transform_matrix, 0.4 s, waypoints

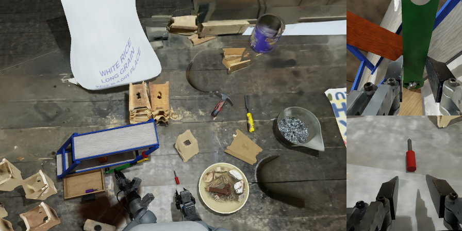R 339 -65 57, 72 17 -67, 23 -97 0, 35. L 446 247 73, 85 50 -18, 10 -49 -87, 25. Camera 68 -4 1494, 43 -3 -90, -5 -100 1
right matrix: 0.657 0.226 0.719 0.339 0.152 -0.974 0.168 -0.065 0.739 -0.001 -0.674 0.057; gripper: 0.035
left matrix: 0.521 0.096 0.848 0.446 -0.719 -0.485 0.497 0.247 0.459 -0.869 -0.184 0.073; gripper: 0.025

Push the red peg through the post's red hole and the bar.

right matrix: 0.656 0.225 0.721 0.389 0.149 -0.974 0.168 -0.055 0.740 -0.003 -0.673 0.017; gripper: 0.036
left matrix: 0.540 0.097 0.836 0.448 -0.706 -0.488 0.513 0.247 0.458 -0.867 -0.195 0.073; gripper: 0.012
